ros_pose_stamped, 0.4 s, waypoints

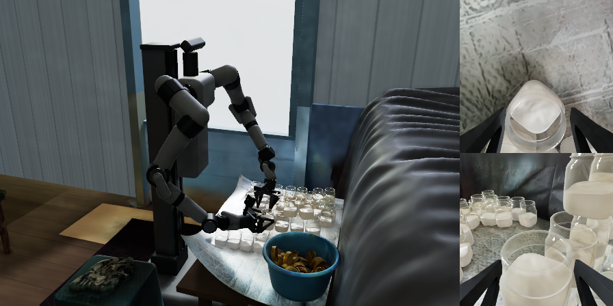R 364 -48 129, 77 63 -8, 63 -77 0, 66. L 315 142 75, -13 -39 -91, -95 32 0, 59. Base. Camera 619 -1582 978, -25 91 -34, 97 26 0
right_pose: {position: {x: 0.3643, y: -0.0480, z: 0.1289}, orientation: {x: -0.690, y: -0.247, z: -0.640, w: 0.230}}
right_gripper: {position: 0.0663}
left_pose: {position: {x: 0.3145, y: 0.1416, z: 0.0747}, orientation: {x: 0.571, y: -0.794, z: 0.122, w: 0.171}}
left_gripper: {position: 0.0592}
base: {forward: 0.0000, left: 0.0000, turn_left: 0.000}

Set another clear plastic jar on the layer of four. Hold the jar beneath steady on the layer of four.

right_pose: {position: {x: 0.3643, y: -0.0480, z: 0.1289}, orientation: {x: -0.690, y: -0.246, z: -0.641, w: 0.230}}
right_gripper: {position: 0.0476}
left_pose: {position: {x: 0.3145, y: 0.1415, z: 0.0748}, orientation: {x: 0.570, y: -0.794, z: 0.122, w: 0.172}}
left_gripper: {position: 0.0404}
base: {forward: -0.0001, left: 0.0001, turn_left: 0.000}
